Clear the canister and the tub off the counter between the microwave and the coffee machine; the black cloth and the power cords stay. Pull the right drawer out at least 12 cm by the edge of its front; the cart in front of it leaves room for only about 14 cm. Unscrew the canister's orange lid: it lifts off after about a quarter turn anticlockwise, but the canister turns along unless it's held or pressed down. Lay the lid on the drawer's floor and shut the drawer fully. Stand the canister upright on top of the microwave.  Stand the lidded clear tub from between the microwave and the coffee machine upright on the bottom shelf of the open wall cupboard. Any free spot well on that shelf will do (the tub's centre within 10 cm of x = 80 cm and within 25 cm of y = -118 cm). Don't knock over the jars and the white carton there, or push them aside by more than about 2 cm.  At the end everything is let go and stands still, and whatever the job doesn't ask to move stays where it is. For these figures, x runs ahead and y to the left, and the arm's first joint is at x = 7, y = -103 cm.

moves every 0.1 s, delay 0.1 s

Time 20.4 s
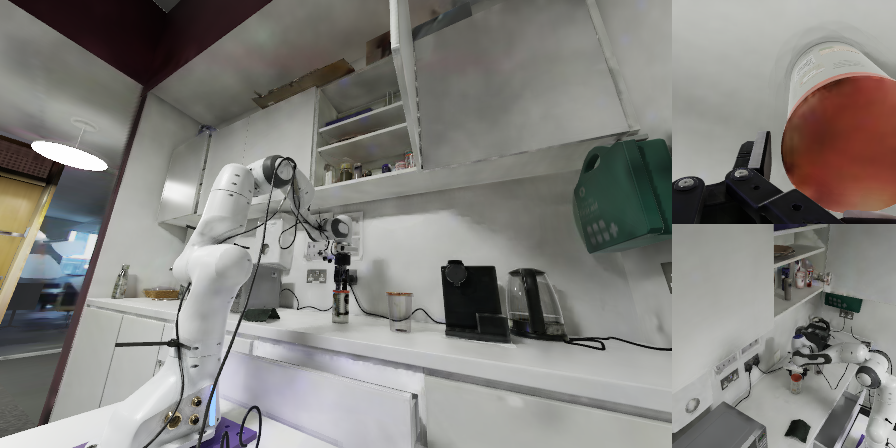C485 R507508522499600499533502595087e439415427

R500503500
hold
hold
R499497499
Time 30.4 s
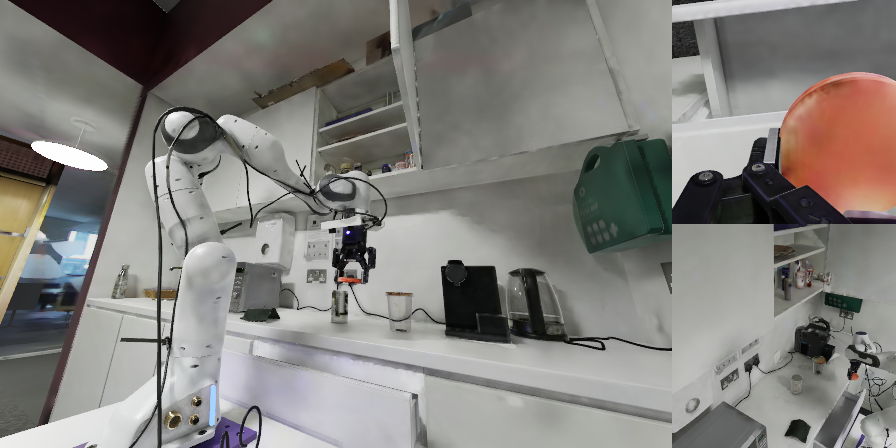C485 R513500425496600499420497559076e404412389

R504543485502518499490
R504551489502518500490
R505554494502518500490
R505555499502517501490
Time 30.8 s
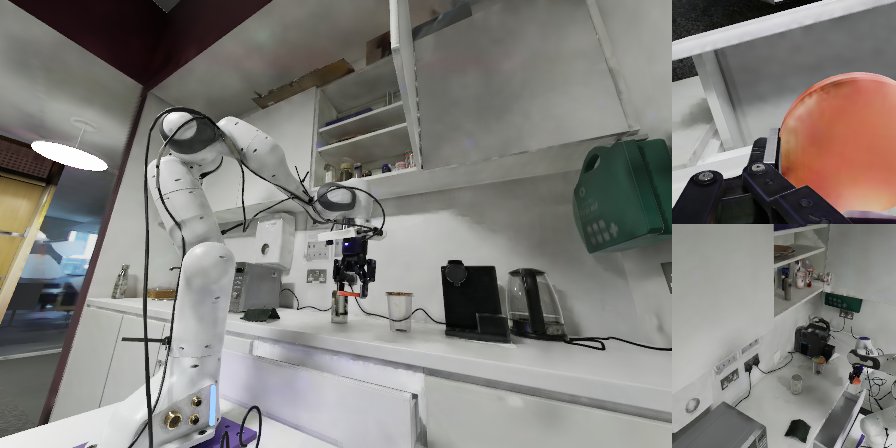C485 R513512420495600500429496570076e406412390

R505542502502513500490
R506541503503513500490
R506543504503514500490
R505549504504516501490
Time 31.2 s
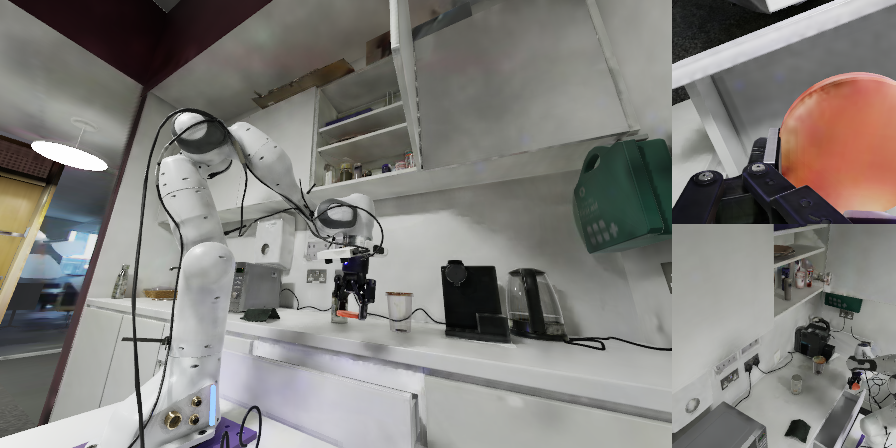C485 R513524420493600499436496577076e412410392

R504554505504515501490
R505556505504513501490
R505546505503510500490
R505546505503508500490
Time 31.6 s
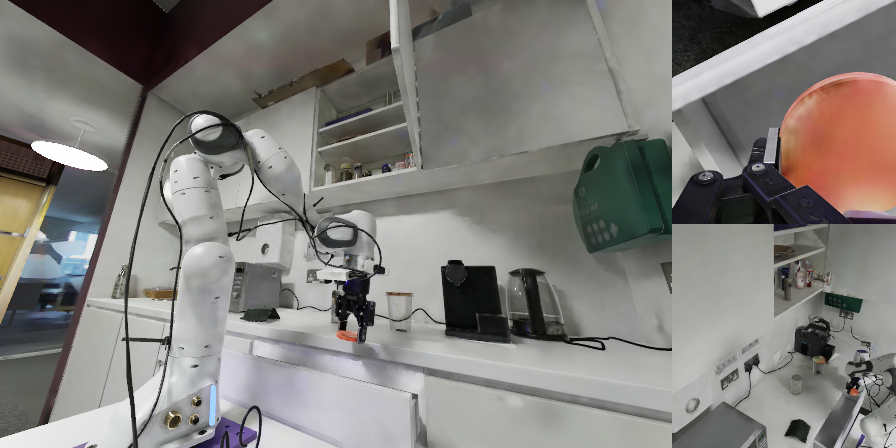C485 R513538420491600501443494582076e420409396

R505547505503507499490
R505540505503505499490
R504544505502504499490
R505547505502503498490
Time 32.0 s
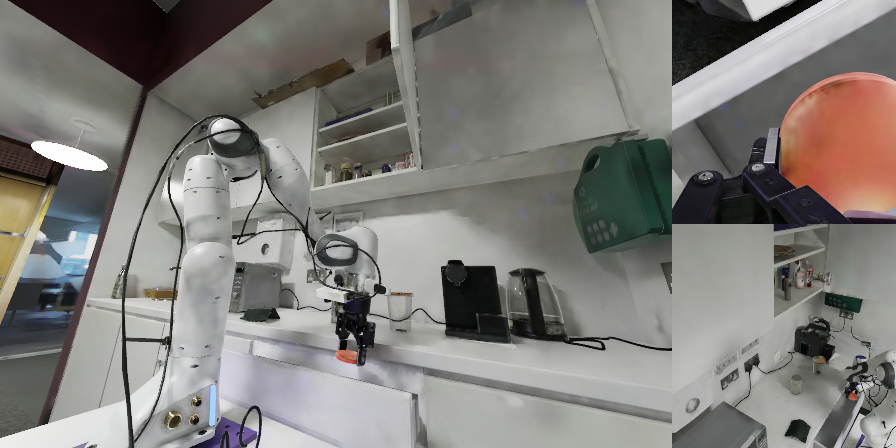C485 R513549420490600502446493584076e430409400

R504541504502503498490
R504545503502502498490
R504547502502502498490
R505541501501502498490
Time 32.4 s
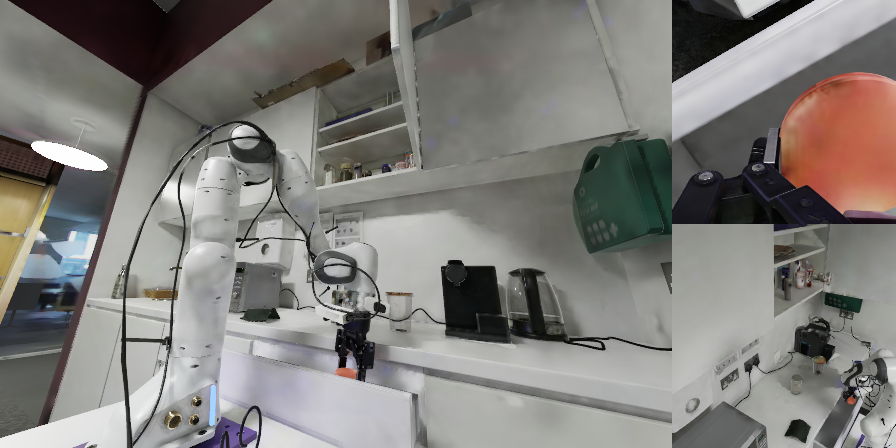C485 R513561421490599504446492584076e440411406

R505542499500503498490
R506543499500503498490
R507538500500502498490
R508535499
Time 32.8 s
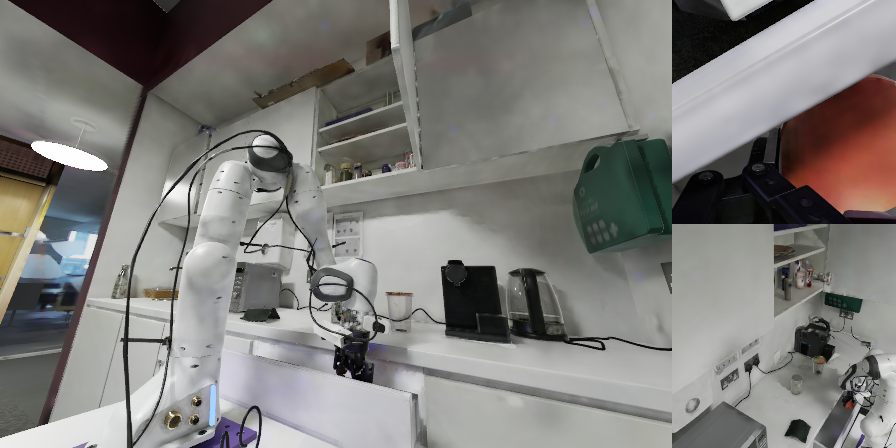C485 R511572422490599505447491584076e450414412

R509531498499502498490
R510529496500503497490
R510527495500503497490
R509527494499503497490
